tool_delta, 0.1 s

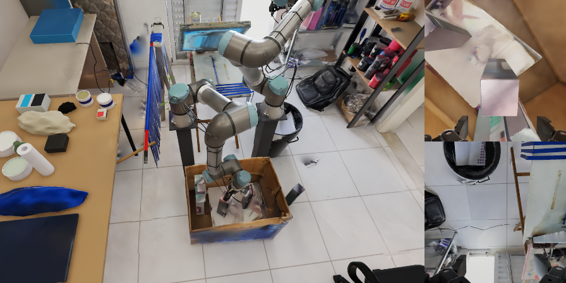R 395 693 1467, -4 88 48, -100 1 -9, 88. L 103 1473 702, -24 96 16, -52 1 -85, 87. Camera 1119, 0 79 61, 100 0 0

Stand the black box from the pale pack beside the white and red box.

L504500521500500500501
